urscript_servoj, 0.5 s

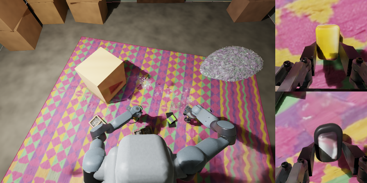R joints -5 30 -78 62 42 -30 -33, 366 -526 70, -4 -5 -100, 73 -69 0, 43. L joints 30 -77 38 -67 -122 -17 -74, 421 48 45, 9 11 -99, 80 -59 0, 32. Camera 48 20 1440, 44 -2 -90, -3 -100 1
servoj([-0.0865, 0.5233, -1.3553, 1.0746, 0.7286, -0.5189, -0.5770]) # right
rq_move(147) # right
servoj([0.5235, -1.3451, 0.6550, -1.1642, -2.1307, -0.2938, -1.2881]) # left
rq_move(176) # left

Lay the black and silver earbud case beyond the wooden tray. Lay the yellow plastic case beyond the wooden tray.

servoj([0.0558, 0.6465, -1.5455, 1.3076, 1.3247, -0.7251, -0.1019]) # right
rq_move(255) # right
servoj([0.5681, -1.4153, 0.7662, -1.1455, -2.1235, -0.3669, -1.2426]) # left
rq_move(255) # left
